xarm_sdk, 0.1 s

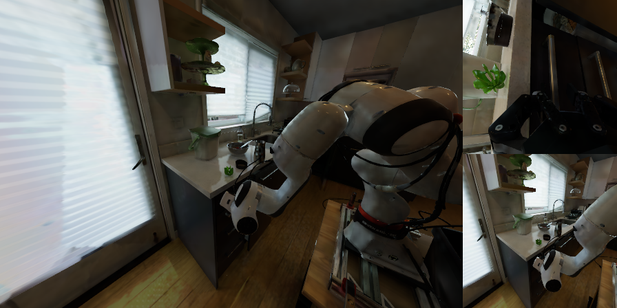R 567 175 -74, 70 -63 -33, -42 1 -91, 42. Camera 159 659 413, 63 -69 -36, -74 -68 1
arm.set_servo_cartesian([567.3, 174.9, -74.0, -110.2, -15.1, -126.9])
arm.set_gripper_position(401)

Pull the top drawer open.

arm.set_servo_cartesian([576.1, 175.8, -74.3, -109.2, -14.7, -126.1])
arm.set_gripper_position(402)
